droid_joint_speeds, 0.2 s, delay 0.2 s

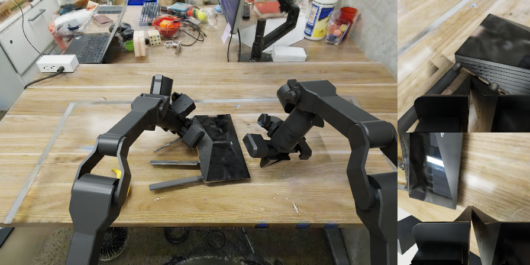R joints 6 132 113 -72 -22 -9, 436 -143 49, -5 37 -93, 24 -90 -37, 0. L joints -11 151 131 -34 22 32, 611 61 18, 46 -48 -75, -76 -65 -5, 0. Camera 9 29 622, 69 0 -72, -1 -100 -1

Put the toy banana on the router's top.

[0.00, 0.14, 0.24, -0.11, 0.00, 0.00, 1.00, 0.02, -0.41, -0.18, -0.47, -0.16, -0.09, 1.00]
